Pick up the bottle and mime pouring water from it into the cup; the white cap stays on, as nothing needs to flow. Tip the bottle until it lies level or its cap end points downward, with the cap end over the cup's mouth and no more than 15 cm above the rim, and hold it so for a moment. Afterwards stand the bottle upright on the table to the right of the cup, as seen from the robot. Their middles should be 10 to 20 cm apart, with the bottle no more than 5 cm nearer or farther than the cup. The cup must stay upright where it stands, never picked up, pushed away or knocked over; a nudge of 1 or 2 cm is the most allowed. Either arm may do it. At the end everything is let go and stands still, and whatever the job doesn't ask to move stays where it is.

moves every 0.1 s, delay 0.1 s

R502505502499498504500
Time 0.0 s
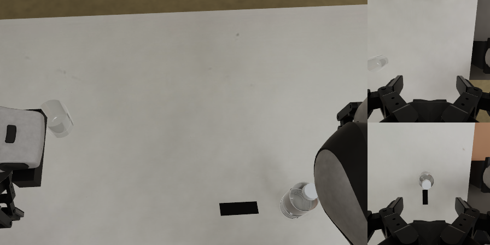C565 R558655300500600500503500400085e562570183 L435656297501600500503500400085e436570178

R503511503498496508500
R508521508496494514500
R510526511495492516500
R513529514495492517500
R514528515495493516500
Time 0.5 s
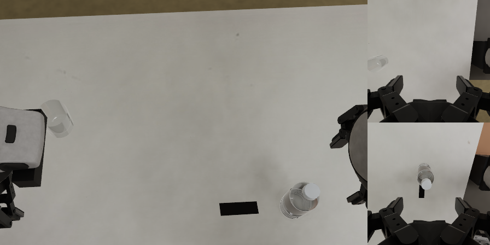C565 R562666303478597492515495401085e566567194 L435656297501600500503500400085e436570178

R509519511497495510500
R510519511497495510500
R510521511497494513500
R512521509497496511500
R512522511496495511500
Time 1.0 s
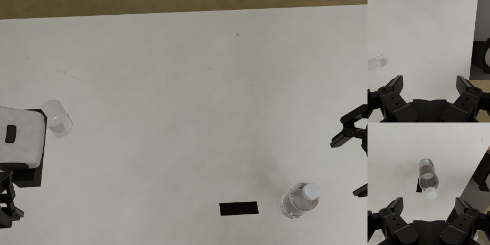C565 R569678308459590483525492403085e568564217 L435656297501600500503500400085e436570178

R505519511496492514500
R511525510495492518500
R512525510495492517500
R502510506497495510500
R500507504497496510500
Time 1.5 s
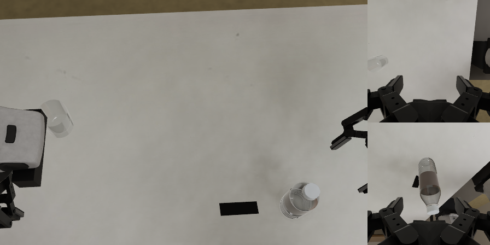C565 R571688312442576470539493408085e567568245 L435656297501600500503500400085e436570178

R499509501497495512500
R502513501497495511500
R501512503497495509500
R494503500497496510500
R497504499497496510500
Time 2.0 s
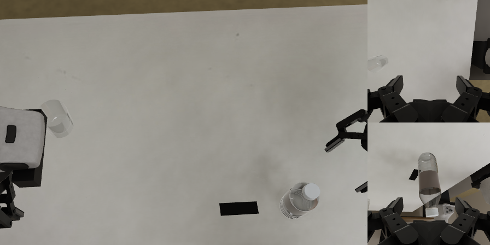C565 R570692312433564462547496412085e567574258 L435656297501600500503500400085e436570178

R500507500498497507500
R496504500498497506500
R495502499498497507500
R496504497498496508500
R499504499499498505500
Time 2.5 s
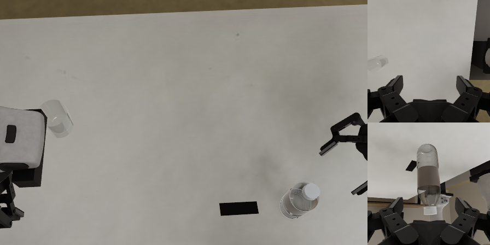C565 R568695310427551454553499415085e568579266 L435656297501600500503500400085e436570178

hold
R499498501
hold
hold
hold
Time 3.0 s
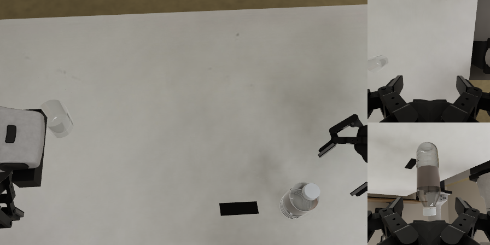C565 R568695310427550454553500415085e568580268 L435656297501600500503500400085e436570178

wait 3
R494506497
R488512494
R480520489
R478521488
R480519489
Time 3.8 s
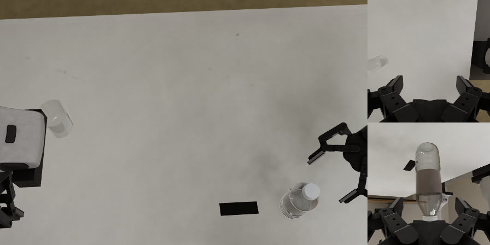C565 R562701307427550454553500415085e567581269 L435656297501600500503500400085e436570178

R488511493
R491509495
R492509495
R490510494
R491509495
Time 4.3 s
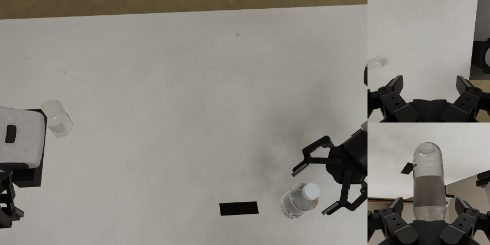C565 R556707303427550454553500415085e565581269 L435656297501600500503500400085e436570178

R494506497
R495505497
R495505496
R495504497
R496504497500500500460
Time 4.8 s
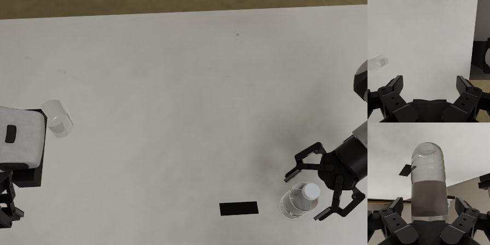C565 R553709302427550454553500415085e564581270 L435656297501600500503500400085e436570178

R496504497500500500460
R497503498500500500460
R498501499501500500460
R500500500501500500460
R500500500500500500460
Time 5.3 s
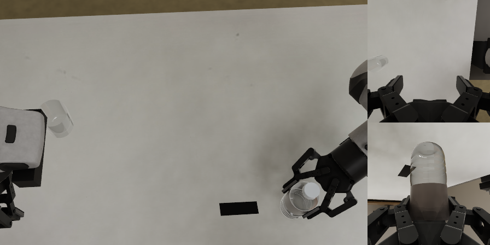C565 R552710301427550454553500415053e564581270 L435656297501600500503500400085e436570178

R500500499500500501460
R500500499500500501460
hold
hold
hold
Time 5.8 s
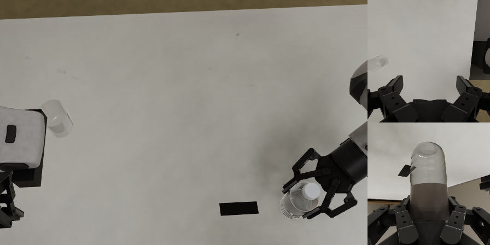C565 R552710301426550454553500415053e564580269 L435656297501600500503500400085e436570178

hold
R500489500
R500479500
R500472500
R500473499
R500487498
R500496499
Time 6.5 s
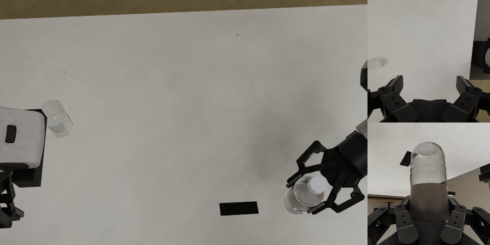C565 R552700302426550454553501415053e565577264 L435656297501600500503500400085e436570178

R500502499
hold
hold
hold
R486499503500499499490
R472499507500498499490
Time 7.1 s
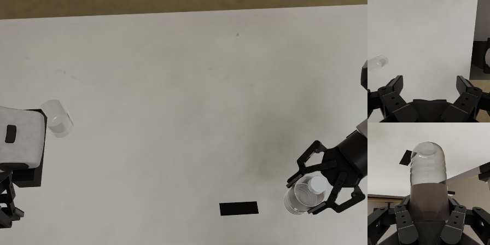C565 R552700301426550454553500415053e564576263 L435656297501600500503500400085e436570178

R461499509
R463500509500498500490
R468500508
R480499506
R477500507500499500490
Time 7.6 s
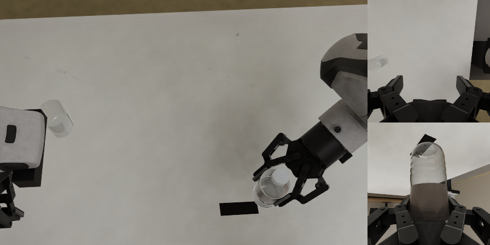C565 R534700306428550451556500417053e559576263 L435656297501600500503500400085e436570178

R472500508500498500490
R463500510
R475501507
R479500506500500500490
R476499508500499500490
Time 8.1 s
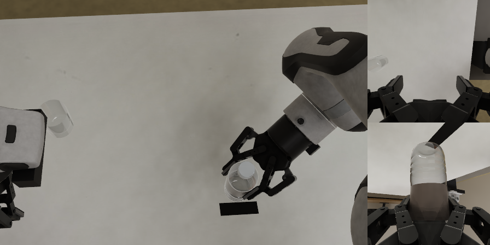C565 R521700309430550450558500419053e554577264 L435656297501600500503500400085e436570178

R462500510
R473502507
R479501506499499500490
R477499508
R463498511499498501490
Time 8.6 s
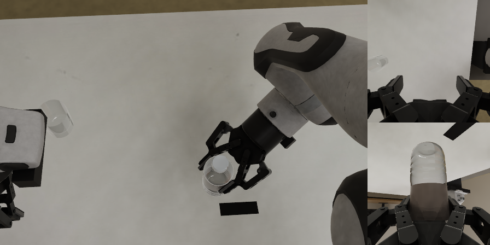C565 R507700312431550448561500420053e551578266 L435656297501600500503500400085e436570178

R473501506
R479501506500499500490
R476500508
R463499511500498500490
R473501506
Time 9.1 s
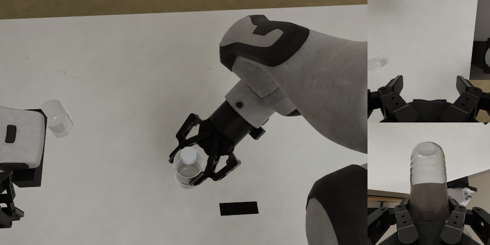C565 R493699316432550446563500422053e547581268 L435656297501600500503500400085e436570178

R478501507
R476499509500499500490
R464500510
R473502506
R478501506498501499490
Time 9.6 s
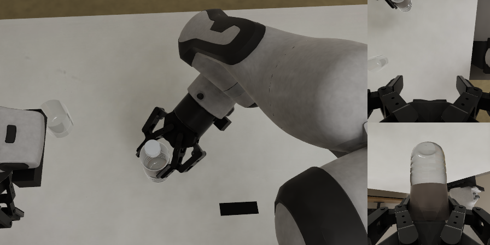C565 R476700319435551443566500425053e541585271 L435656297501600500503500400085e436570178

R476499509496502498490
R463499511495501496490
R473501506497500497490
R478501507495503496490
R476499509492505494490
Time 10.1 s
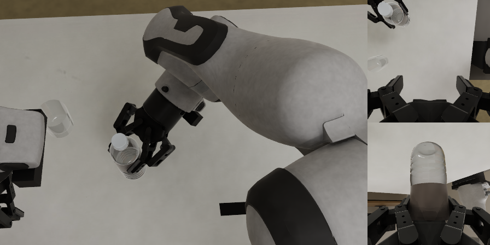C565 R465700322436550442562490423053e535590274 L435656297501600500503500400085e436570178

R464499511491504493490
R473500506495502495490
R478500507495503495490
R476499509492505494490
R463499511491505493490
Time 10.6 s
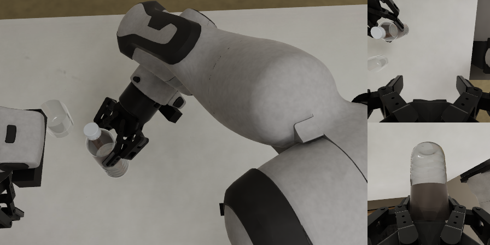C565 R451700327437550440555474421053e531596277 L435656297501600500503500400085e436570178

R473501506494503495490
R478500507494504494490
R475498509492506492490
R468499509492504492490
R467500507491505491490
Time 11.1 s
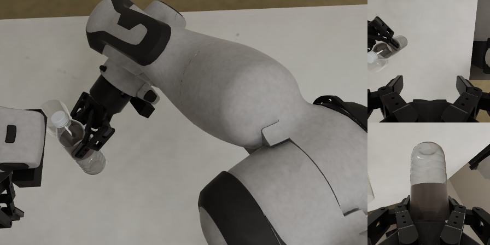C565 R435700330439550439544457421053e525604280 L435656297501600500503500400085e436570178

R475499508489507490490
R484497508492505493490
R486495505493505493490
R487494504492506492490
R488493504493505493490
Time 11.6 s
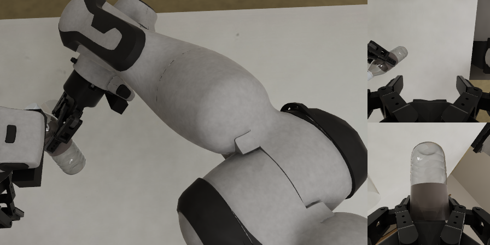C565 R426700332440550438529441425053e520612282 L435656297501600500503500400085e436570178

R489494503491506491490
R490494504489508488490
R490491503488509488490
R490491503488509488490
R496496502484513484490
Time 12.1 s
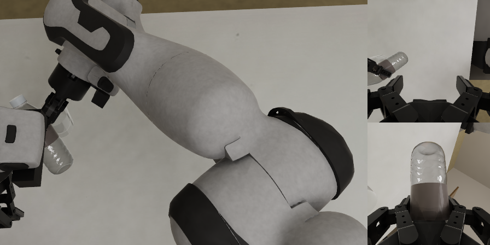C565 R420696333441550437503423436053e518616282 L435656297501600500503500400085e436570178

R499499502481516480490
R500499501477519476490
R500498500474522473490
R499499500473523471490
R500499500473523471490
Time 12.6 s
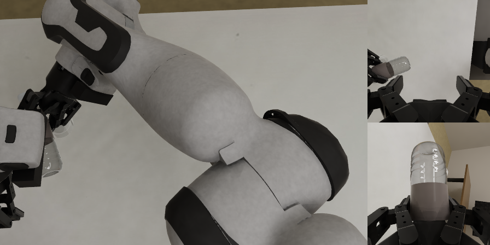C565 R420696334441550437448417483053e517616282 L435656297501600500503500400085e436570178

R500498500479517478490
R500498501485512485490
R500499501492506492490
R500500500498502498490
hold
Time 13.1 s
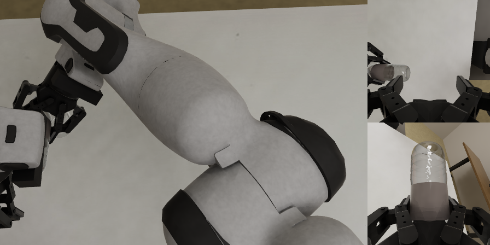C565 R419696334441550436428432512053e516617281 L435656297501600500503500400085e436570178

hold
hold
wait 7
R500500500506495506490
R500500500511490512490
R500500500519484520490
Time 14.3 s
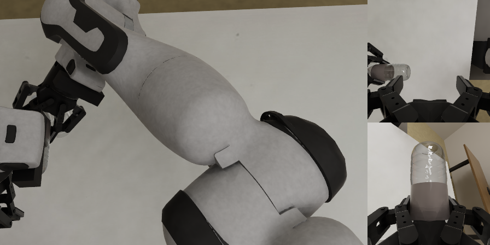C565 R420695334441550437434425501053e516616281 L435656297501600500503500400085e436570178

R500500500525479527490
R501501501527477529490
R501501500526477528490
R500500500526478528490
R500500500527477529490
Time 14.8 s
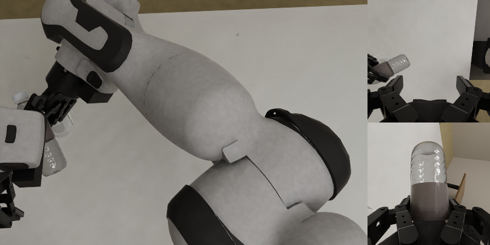C565 R420695334441550437484416449053e518616282 L435656297501600500503500400085e436570178

R500501500524480525490
R501501500520482522490
R511500507516488517490
R522500513513492514490
R532500518511495511490
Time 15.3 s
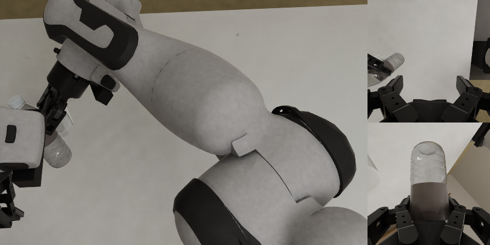C565 R423696337440550438536448423053e521615284 L435656297501600500503500400085e436570178

R532499516509497509490
R529500516508497508490
R518500509505498505490
R519501510505498505490
R523502512508497507490
